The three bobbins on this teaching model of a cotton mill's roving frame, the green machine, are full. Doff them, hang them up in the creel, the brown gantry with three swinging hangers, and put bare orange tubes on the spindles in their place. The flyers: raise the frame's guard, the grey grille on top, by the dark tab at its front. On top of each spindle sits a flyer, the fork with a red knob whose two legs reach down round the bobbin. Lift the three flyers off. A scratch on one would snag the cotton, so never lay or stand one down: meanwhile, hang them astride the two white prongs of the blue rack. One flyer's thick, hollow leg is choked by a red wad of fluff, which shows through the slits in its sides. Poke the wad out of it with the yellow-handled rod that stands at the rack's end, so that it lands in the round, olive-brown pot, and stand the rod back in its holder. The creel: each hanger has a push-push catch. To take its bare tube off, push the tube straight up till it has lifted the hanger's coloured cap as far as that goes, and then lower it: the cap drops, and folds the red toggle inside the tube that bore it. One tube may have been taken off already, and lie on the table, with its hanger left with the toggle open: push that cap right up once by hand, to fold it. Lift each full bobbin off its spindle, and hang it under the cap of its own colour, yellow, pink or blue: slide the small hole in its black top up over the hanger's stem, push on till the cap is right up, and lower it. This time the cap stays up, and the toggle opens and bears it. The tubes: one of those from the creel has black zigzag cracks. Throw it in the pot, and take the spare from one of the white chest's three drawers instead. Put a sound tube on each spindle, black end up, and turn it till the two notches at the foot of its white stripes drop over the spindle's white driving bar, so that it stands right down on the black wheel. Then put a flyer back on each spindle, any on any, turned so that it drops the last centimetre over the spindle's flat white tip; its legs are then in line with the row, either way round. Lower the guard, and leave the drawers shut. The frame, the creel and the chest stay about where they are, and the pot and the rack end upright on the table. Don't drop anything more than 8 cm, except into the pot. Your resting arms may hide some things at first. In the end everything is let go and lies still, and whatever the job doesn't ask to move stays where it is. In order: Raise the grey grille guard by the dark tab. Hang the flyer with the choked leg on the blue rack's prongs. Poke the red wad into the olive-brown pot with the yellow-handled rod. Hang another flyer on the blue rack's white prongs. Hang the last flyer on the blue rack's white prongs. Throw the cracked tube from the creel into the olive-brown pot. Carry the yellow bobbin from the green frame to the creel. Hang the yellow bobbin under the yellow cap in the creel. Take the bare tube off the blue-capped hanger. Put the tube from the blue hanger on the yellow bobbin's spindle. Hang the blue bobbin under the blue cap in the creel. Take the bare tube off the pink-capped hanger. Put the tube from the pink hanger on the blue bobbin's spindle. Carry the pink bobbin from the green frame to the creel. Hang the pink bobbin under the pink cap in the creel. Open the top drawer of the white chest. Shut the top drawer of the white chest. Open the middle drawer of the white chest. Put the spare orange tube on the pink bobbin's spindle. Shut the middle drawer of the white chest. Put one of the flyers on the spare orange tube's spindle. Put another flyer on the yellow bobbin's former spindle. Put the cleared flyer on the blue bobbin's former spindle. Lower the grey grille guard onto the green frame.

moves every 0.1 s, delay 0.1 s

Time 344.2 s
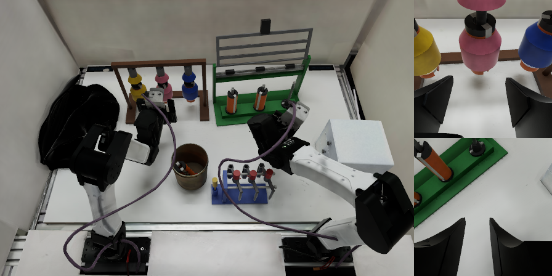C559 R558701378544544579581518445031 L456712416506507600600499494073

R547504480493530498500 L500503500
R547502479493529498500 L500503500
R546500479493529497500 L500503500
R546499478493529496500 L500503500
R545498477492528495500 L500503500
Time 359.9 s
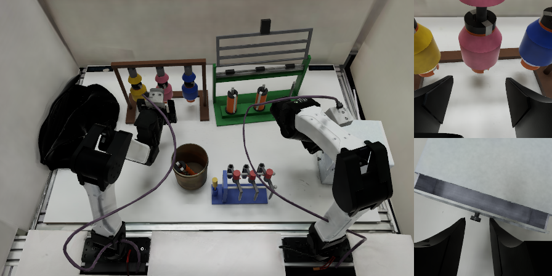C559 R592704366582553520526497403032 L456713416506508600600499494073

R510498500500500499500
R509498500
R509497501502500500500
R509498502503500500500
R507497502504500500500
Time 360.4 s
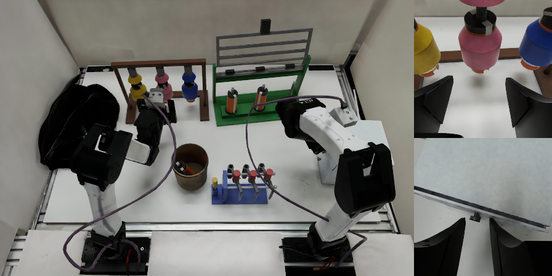C559 R595704365582553520525497403032 L456713416506508600600499494073

R505497502
R502498502
R502498502
R502498502
R502498502
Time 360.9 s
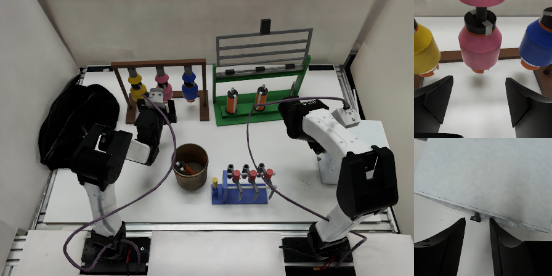C559 R595704365582553521525499403032 L456713416506508600600499494073

R502498501
R502498500
R502499500
R502499500
R502499500
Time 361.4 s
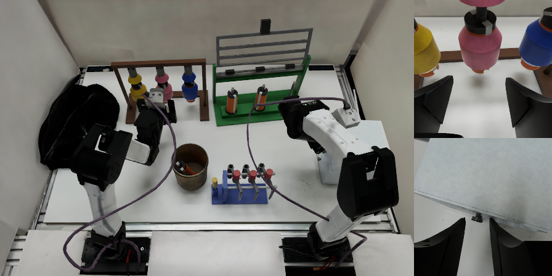C559 R595704366582553522525500403032 L456713416506508600600499494073

R502499500
R502499500
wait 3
R496500501502502500500
R492500502504503501500
R483501502504503501500
R474503502
R471510500498500501500
R470517498494498501500
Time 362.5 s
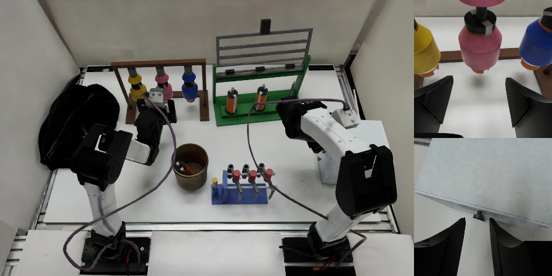C559 R592703366583551522523503403032 L456713416506508600600499494073

R478518496493499501500
R482516496494499502500
R485515498496501503500
R487516500498502503500
R489521501498503503500
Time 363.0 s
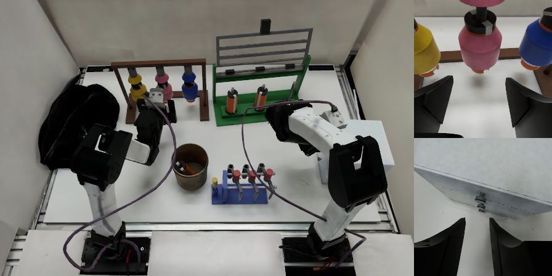C559 R589707366584550520524498403032 L456713416506508600600499494073

R490523502499504503500
R491522501499503504500
R492520501500503504500
R493520501500503504500
R493518499499503504500
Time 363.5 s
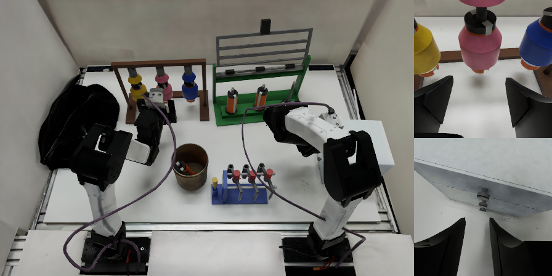C559 R589711367585550518522499402032 L456713416506508600600499494073

R495519498499503504500
R497518497499503504500
R496517497499503503500
R496516498499503504500
R496516498499503504500
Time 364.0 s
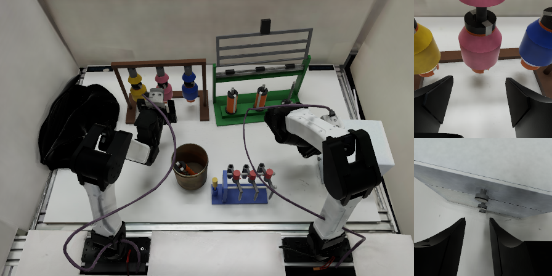C559 R590713367585550517520499402032 L456713416506508600600499494073

R496516498499503504500
R494515497498502503500
R492514498498501503500
R492513498498501503500
R492513498498501503500
R492513497498501503500
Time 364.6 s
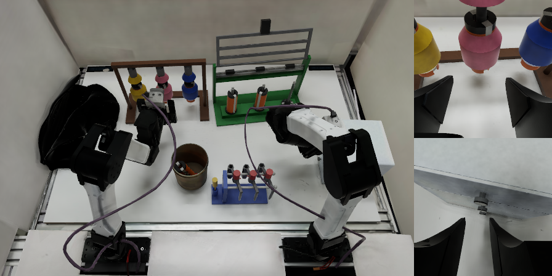C559 R591714367585550516518500402032 L456713416506508600600499494073

R493511497498501503500
R494508497498501503500
R494505498499501504500
R494503499499500503500
R496501499
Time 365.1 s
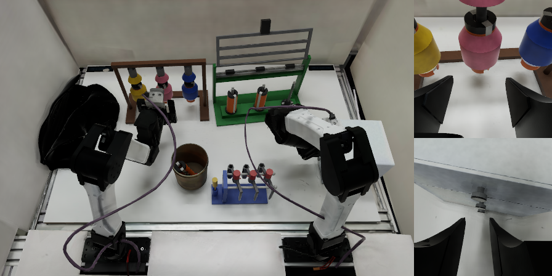C559 R590717366584552513516499401032 L456713416506508600600499494073

R497500500
hold
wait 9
R506499500499499499500
R510500499497498499500
R511500499497498498500
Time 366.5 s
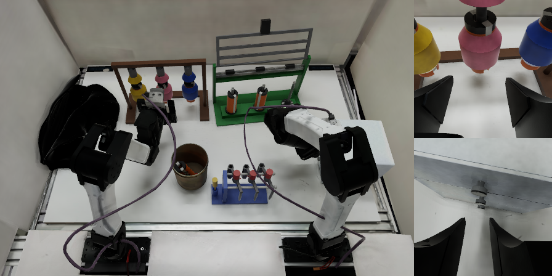C559 R590717366584553514518497402032 L456713416506508600600499494073

R513501499
R514501499
R516500499
R513498500
R513496501504501499500
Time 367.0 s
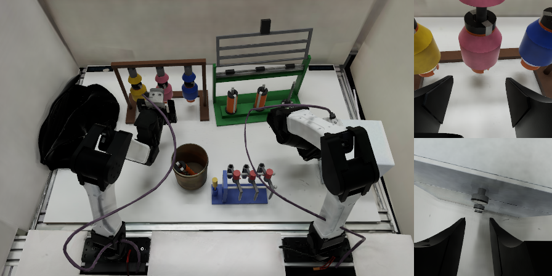C559 R592719366584553512519493402032 L456713416506508600600499494073

R513495501506501499500
R512494501506501500500
R510494500506501499500
R507494501505501499500
R506495500504501499500
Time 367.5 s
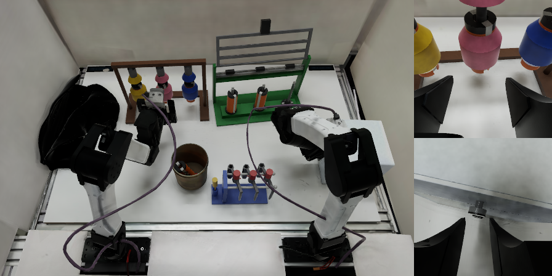C559 R594719366583554512518495402032 L456713416506508600600499494073

R507495500504501499500
R506495500504501499500
R506495500504500499495
R504496500503500498495
R503497501501500498495
R501499501500500499495
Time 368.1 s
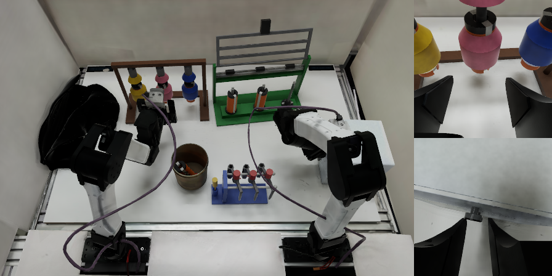C559 R595718366584553514517499401028 L456713416506508600600499494073

R501500501500500499495
R500501501500500500495
R500501501500500500495
R500501500499500500495
R500501500499500500495
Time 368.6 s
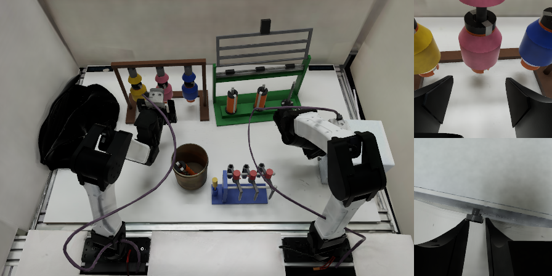C559 R595717366584552514517499401020 L456713416506508600600499494073

R500501500499500500495
R500501500499500500495
R500501500499500500495
R499501500500500500495
R499501501500500500495
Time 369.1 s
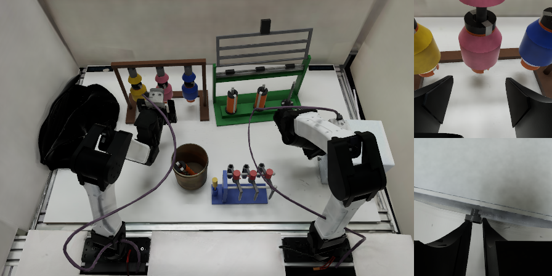C559 R596717366584552514517498402014 L456713416506508600600499494073

R499501501500500500495
R499501501500500500495
R499501501500500500508
hold
hold
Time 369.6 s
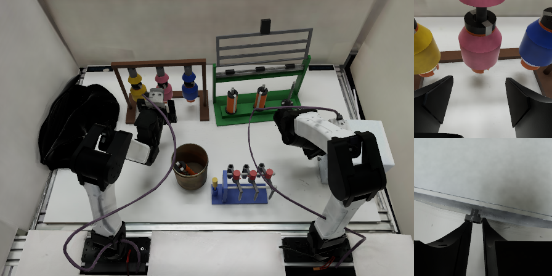C559 R596717366584552514517498402014 L456713416506508600600499494073

hold
R492502501500500503500
R485504500500499506500
R474504501500497508500
R463504501500495511500
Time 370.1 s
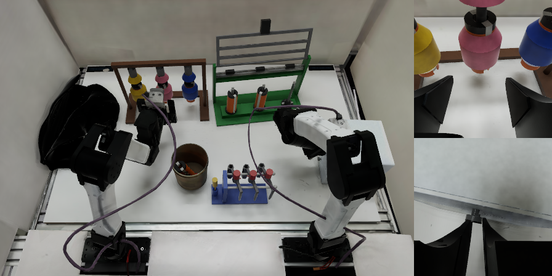C559 R595717366584552514518497402014 L456713416506508600600499494073

R454504501499494513500
R452504501499494515500
R453504501499495515500
R453504501498495515500
R454504501498495514500
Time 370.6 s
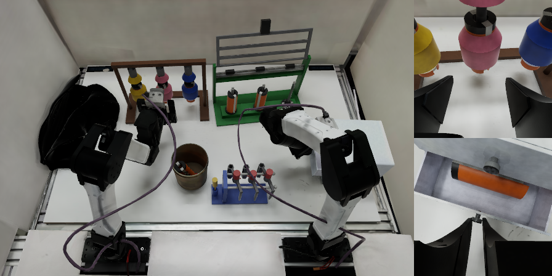C559 R581718367577561520528496404014 L456713416506508600600499494073

R456504501498495514500
R464503500499497512500
R468503500499498511500
R472503500500498510500
R474503500500498509500
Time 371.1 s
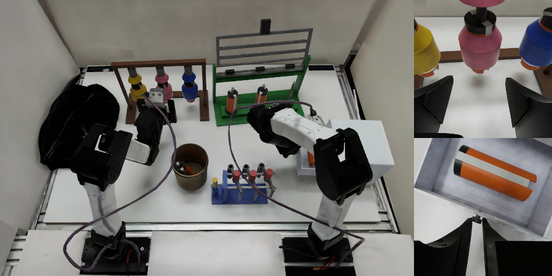C559 R571718367571567522534496406014 L456713416506508600600499494073

R476503500500499509500
R477502500500499509500
R481502500500500508500
R481502501500499507500
R481501502501499507500
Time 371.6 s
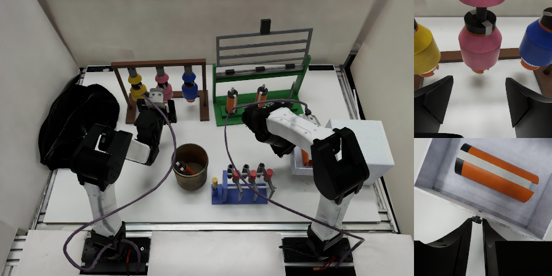C559 R567718367568569523536496407014 L456713416506508600600499494073

R481501502501499506500
R483501502501499506500
R486501501501500506500
R488501501502500506500
R489501501502500506500
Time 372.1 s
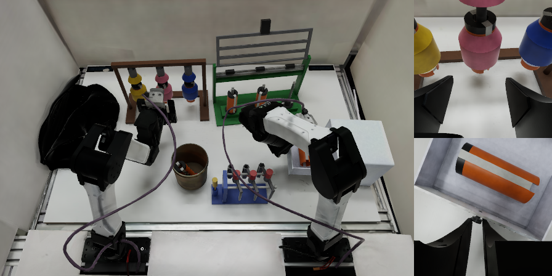C559 R564718368567570524538496407014 L456713416506508600600499494073

R489501501502500506500
R489501501502500506500
R490500500501500506500
R491500500501501505500
R493500500501501505500
R495500500501501504500
R498500499
hold
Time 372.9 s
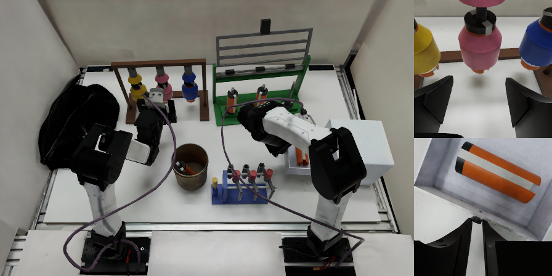C559 R562718368564573524538498407014 L456713416506508600600499494073

hold
hold
R501500499500500500517
R501500499500500500517
R502500499500500499513
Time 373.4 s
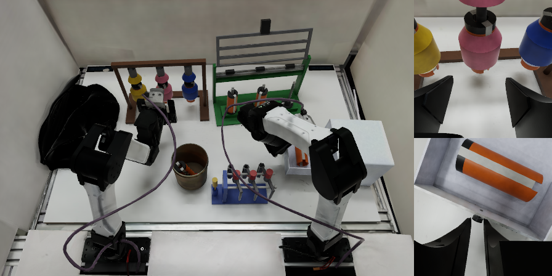C559 R560719369562575525537501407029 L456713416506508600600499494073

R506498496499499496500
R508497495498499495500
R507497496498499495500
R507496497498499496500
R506496498499499496500
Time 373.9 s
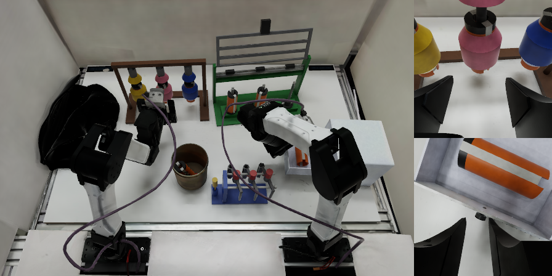C559 R560719368562575525537501407030 L456713416506508600600499494073

R505497499499499496500
R504497500500499497500
R503498500
R502499501
hold
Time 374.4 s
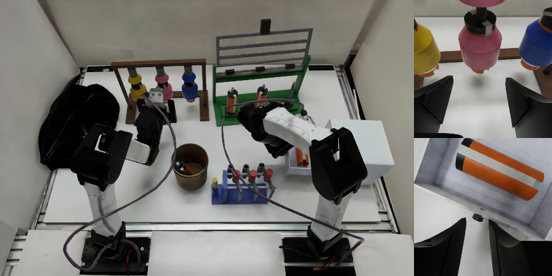C559 R562718368564573525537499407030 L456713416506508600600499494073

hold
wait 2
R496498500500500501500
R491495501501501502500
R484490499500498503500
R477485499500496504500
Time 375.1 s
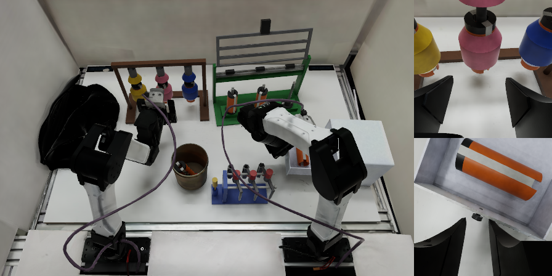C559 R561717367564573525538498408030 L456713416506508600600499494073

R476483497498492507500
R478483494496490508500
R484486494495491508500
R486488495495492508500
R486493497493490509506
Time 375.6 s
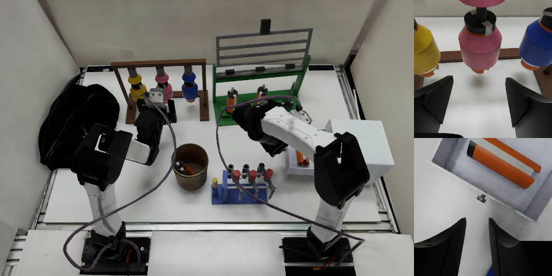C559 R556711366559575531547499412030 L456713416506508600600499494073

R486496496491488509506
R487493499489483511507
R489490503488480513500
R492487507488478516506
R494484511488477517500
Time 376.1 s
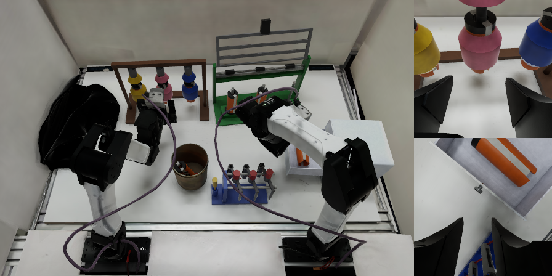C559 R556707364549582530563491423038 L456713416506508600600499494073

R495483512489476517506
R494483511490475517500
R495483508490475517506
R496483507491475517500
R497483505491476516506
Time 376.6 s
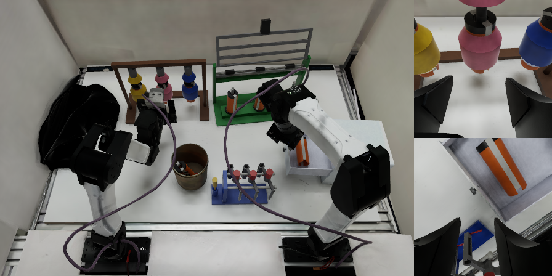C559 R561701365531591526580489442047 L456713416506508600600499494073

R499484501491476515500
R500488499491478513500
R501490499492481512500
R499493501494485511500
R497494503497488510500
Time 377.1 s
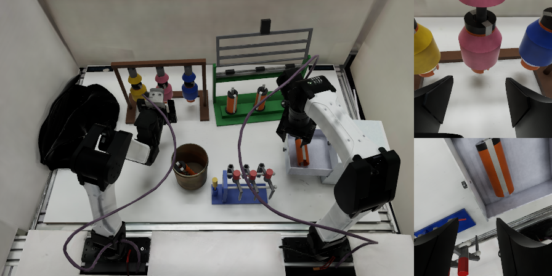C559 R566697364518596519592490462050 L456713416506508600600499494073

R496497504497487510500
R495499505497485510500
R499504508495481512500
R503508510493477513500
R507517515493477513500
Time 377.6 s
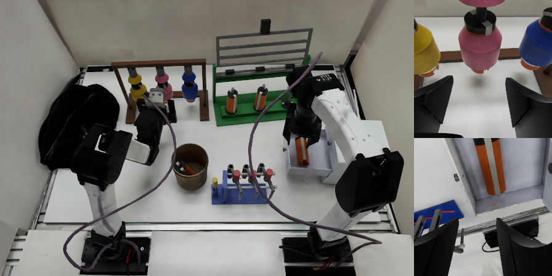C559 R570698362510599514598493479050 L456713416506508600600499494073

R508523519493479511500
R505525521494482511500
R501524523497487510500
R499520524500491509500
R497517524502494509500
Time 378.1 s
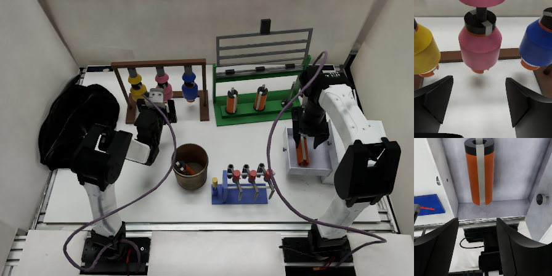C559 R576704364505600504600495495050 L456713416506508600600499494073

R496515523502496508500
R496515522502497508500
R494513520502498508500
R494512520502499508500
R495512520503501507500
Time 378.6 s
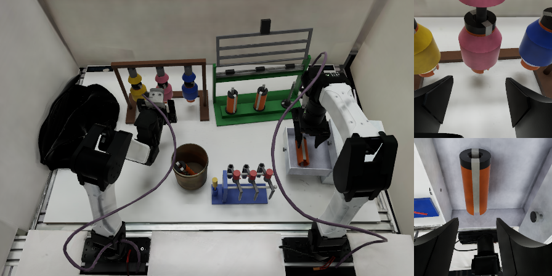C559 R578707366505600503600496499050 L456713416506508600600499494073

R496513521502502507500
R495511521503502507500
R493509519503501507500
R492507518504501507500
R491505518504501507500
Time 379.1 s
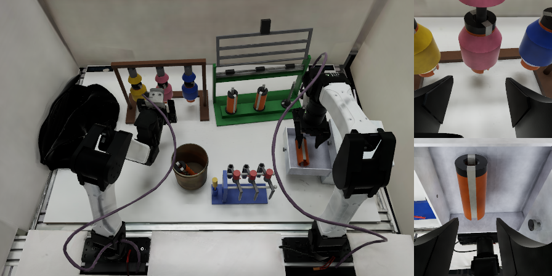C559 R579709367505600501600495498050 L456713416506508600600499494073

R491505518504501507500
R491505517504501507500
R492505515504501507500
R494504510503500505500
R496501506502500503500
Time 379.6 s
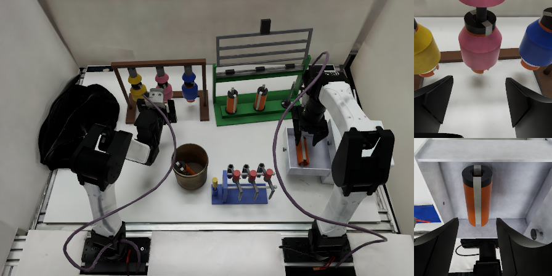C559 R577710371500600504600500497050 L456713416506508600600499494073

R498500503
hold
hold
hold
R501500498
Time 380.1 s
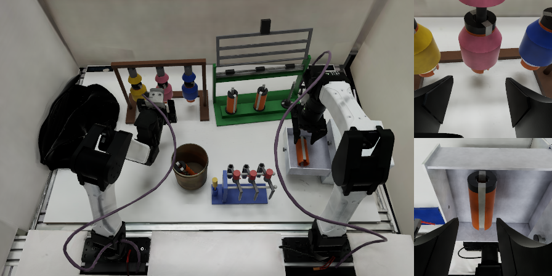C559 R576710372498600505600502497050 L456713416506508600600499494073

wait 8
R502504498496500500500
R504508497494500500500
R504516497489501500500
R504520497487501500500
R503518498488501500500
R502515497490500500500
R501509496492500500500
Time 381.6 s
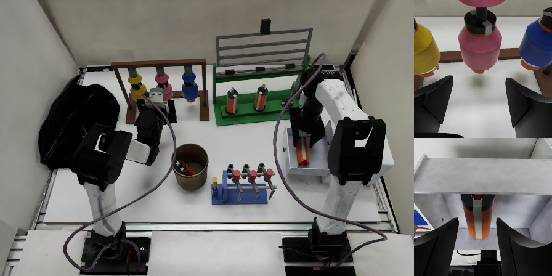C559 R577718372498600492600501497050 L456713416506508600600499494073

R501507497494500500500
R501507497494501500500
R501506496495501500500
R500506497496501500500
R500506497
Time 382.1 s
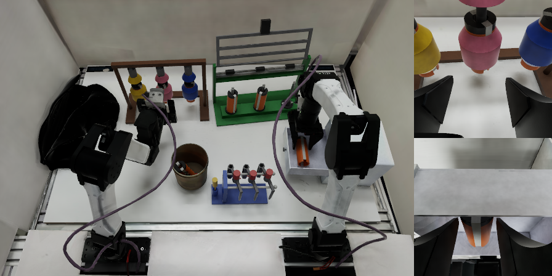C559 R577721372499599487600501497050 L456713416506508600600499494073

R500506497
R500505497
R500505497
R500505497
R500505497
R500505497
R500505497
R500504497498500500460
R501502498499500500460
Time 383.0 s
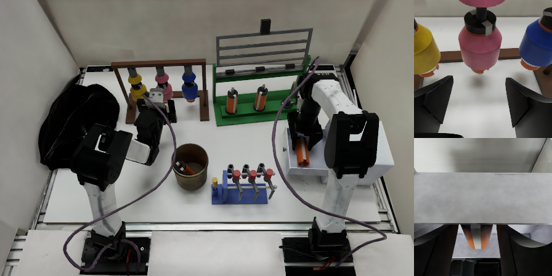C559 R577722371499599486600501497040 L456713416506508600600499494073

R501500499500500500461
R500500499500500500464
R500500499500500500464
R500500499500500500464
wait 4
R500494499
R500488500501500500490
R500475500508500500490
R500462501516500500490
R500449502523501500490
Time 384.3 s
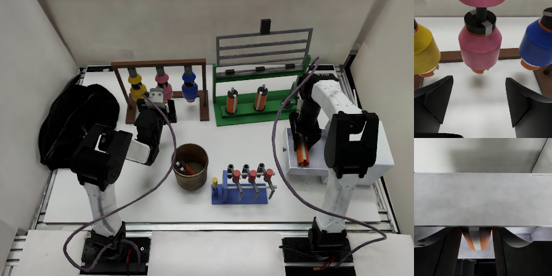C559 R578722371499599487600501497037 L456713416506508600600499494073

R501438506530501499490
R503438515533502497490
R504445520532504495490
R505454528530505493490
R506459533529507492490
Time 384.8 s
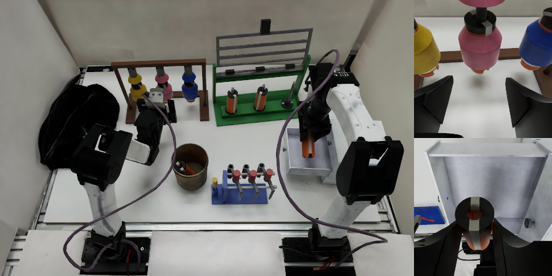C559 R579702372501598520600500495037 L456713416506508600600499494073

R505461539530507492490
R502459543532507492490
R501458547533507492490
R501456550535507492490
R502456554535508492490
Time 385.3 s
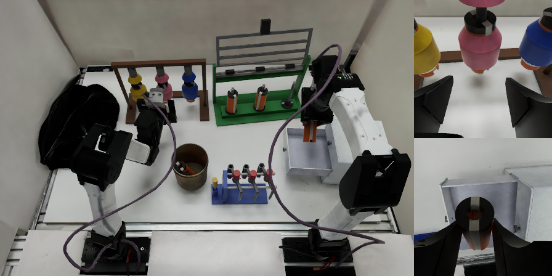C559 R580694384511589545599494488037 L456713416506508600600499494073

R502455555536508492490
R503452558537509492490
R503451558537509492490
R503448559538510492490
R503448559538511492490
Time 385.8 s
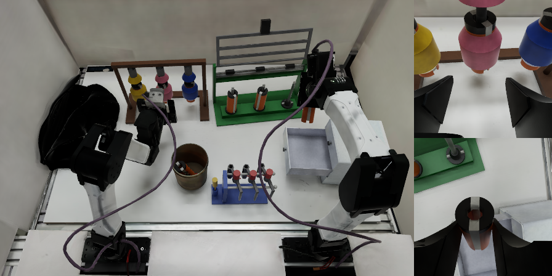C559 R581687400522570568597489479037 L456713416506508600600499494073

R503451559537512493490
R503455558536512493490
R502463544528510495490
R500465539527510495490
R498464535527509495490
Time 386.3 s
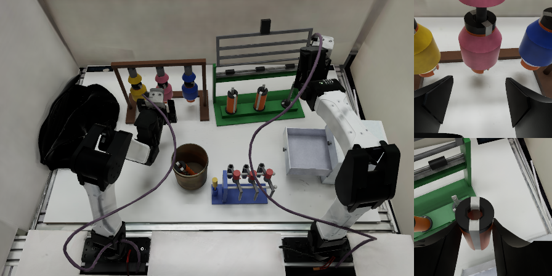C559 R582681415534546582594490467037 L456713416506508600600499494073

R497465533526509496490
R495471530524507496490
R495473525521506497490
R494474521520505498490
R493474518518505499490
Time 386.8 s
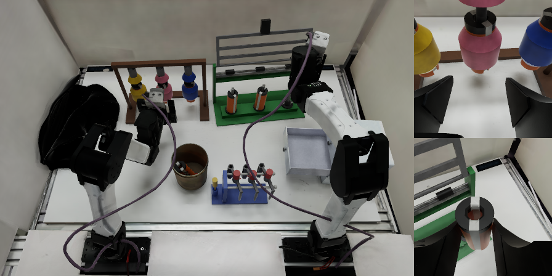C559 R581680424541530586591492459037 L456713416506508600600499494073

R494474514516504499490
R493476512514503500490
R492478511513501500490
R491481511512500500490
R490483510511500500490
